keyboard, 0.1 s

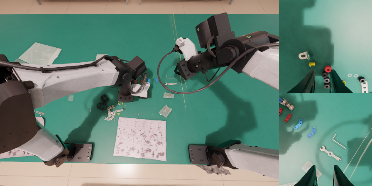R 163 396 276, -27 88 39, 83 0 56, 22. L -62 525 204, 2 100 3, -2 3 -100, 21. Camera 556, -1 92 39, 100 1 0

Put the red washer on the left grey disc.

L> x1
